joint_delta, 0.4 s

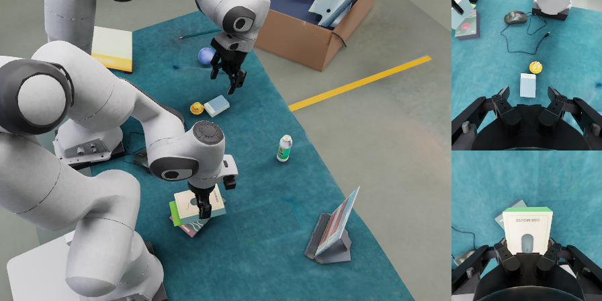R joints -26 -22 69 -173 53 147 -49, 224 -124 71, -12 0 -99, -9 -100 1, 79. L joints -13 20 18 -124 -12 116 131, 440 260 104, -44 -13 -89, -29 96 0, 85. Camera 113 -615 1080, 21 52 -83, 93 -36 0

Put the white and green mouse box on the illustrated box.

R463522550504520522493501 L509538490511490518515500
